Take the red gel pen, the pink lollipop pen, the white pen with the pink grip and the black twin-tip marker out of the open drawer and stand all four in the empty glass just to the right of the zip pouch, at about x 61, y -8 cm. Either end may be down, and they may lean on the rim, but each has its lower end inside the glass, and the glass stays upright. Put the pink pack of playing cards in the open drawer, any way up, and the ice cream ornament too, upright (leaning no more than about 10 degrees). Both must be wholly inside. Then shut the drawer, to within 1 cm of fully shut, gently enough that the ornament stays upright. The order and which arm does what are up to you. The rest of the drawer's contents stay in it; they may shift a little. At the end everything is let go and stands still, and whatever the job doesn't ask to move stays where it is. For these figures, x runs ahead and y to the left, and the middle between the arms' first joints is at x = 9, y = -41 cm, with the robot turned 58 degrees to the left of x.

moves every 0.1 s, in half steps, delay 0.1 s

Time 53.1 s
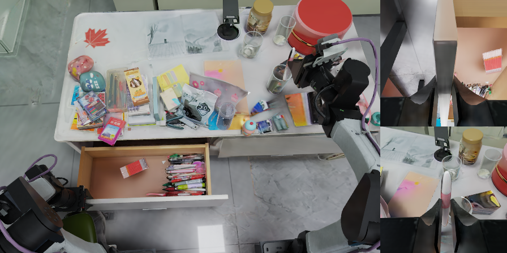C567 R577667380463517591593502537012 L413745287500600503498497600017

R507480571 L502500488
R505484571 L502500488
R504500561 L502500488
R503514551 L502500488
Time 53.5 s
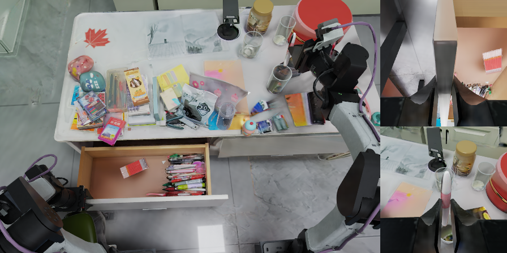C567 R579665391463513592593500537012 L413745287500600503498497600017

R502540531492500501490 L502500488
R500556516494500501490 L502500488
R499564506 L502500488
R498566502 L502500488
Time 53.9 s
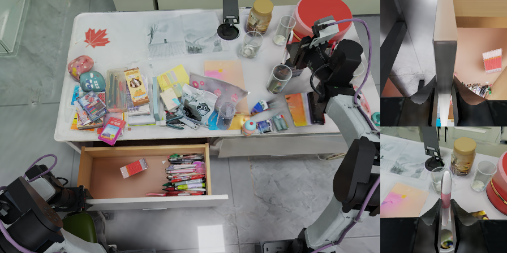C567 R580671397463515592593501537012 L413745287500600503498497600017

R498566500 L502500488
R498560498 L502500488
R499550496 L502500488
R499544496 L502500488
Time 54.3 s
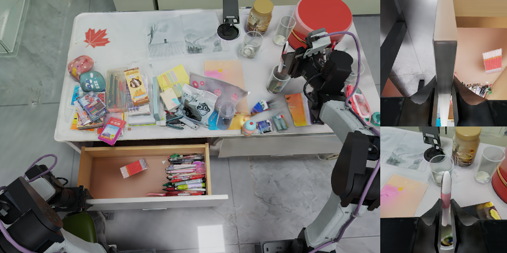C567 R580682396463517591593502537012 L413745287500600503498497600017

R500528498 L502500488
R500528498 L502500488
R502526498 L502500488
R503530496 L502500488
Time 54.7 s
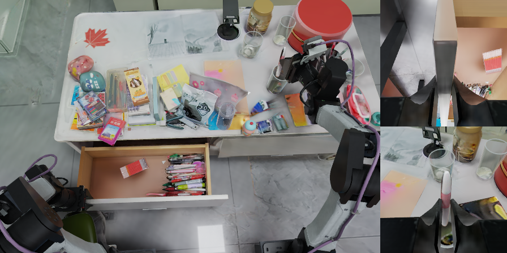C567 R580687395463516592593502537012 L413745287500600503498497600017

R503528496 L502500488
R505526495 L502500488
R505522495 L502500488
R507520493 L502500488
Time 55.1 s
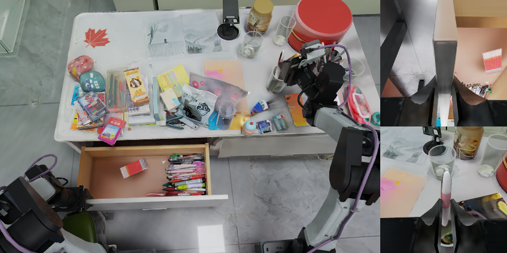C567 R580690394463515591593501538012 L413745287500600503498497600017

R507524493 L502500488
R507526491 L502500488
R507524493 L502500488
R505520495 L502500488
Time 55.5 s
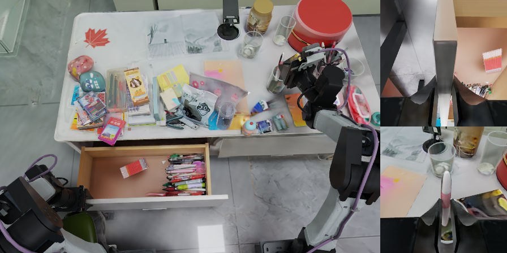C567 R580692393463515592593501538012 L413745287500600503498497600017

R504514497 L502500488
R502510498498500500514 L502500488
R502512498498500500513 L502500488
R503512496498500500511 L502500488
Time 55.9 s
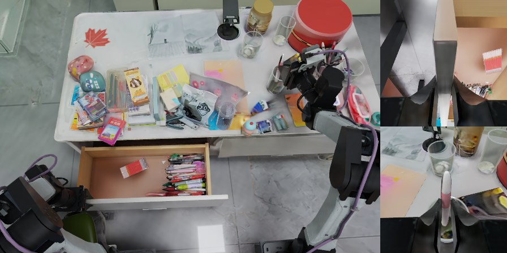C567 R580693393463515592593501538018 L413745287500600503498497600017

R503512496 L502500488
R502512498 L502500488
R504510499 L502500488
R502506500 L502500488
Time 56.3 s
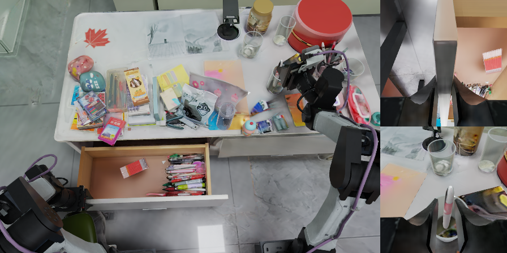C567 R580694393463515592593501538024 L413745287500600503498497600017

L502500488
L502500488
L502500488
L502500488
L502500488
L502500488
L502500488
L502500488
L502500488
L502500488
L502500488
L502500488
R504486488500500500493 L502500488
R509472475500500500493 L502500488
R517462450 L502500488
